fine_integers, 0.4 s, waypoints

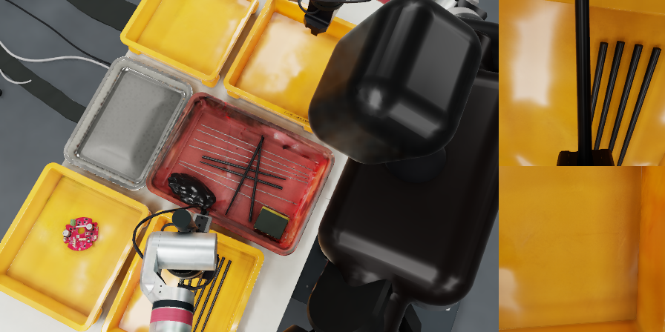R 252 -424 156, -1 -3 -100, -9 -100 3, 45. L 278 269 130, -2 11 -99, -98 -20 0, 6. Camera 166 204 1104, 9 -20 -97, -91 -42 0
25198,-42427,15555,31097,-1373,-83,4460,27762,26916,12997,-23743,19427,1252,626

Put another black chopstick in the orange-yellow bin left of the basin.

25198,-42427,15555,31097,-1373,-83,4460,27400,33217,5787,-21980,20986,1557,0
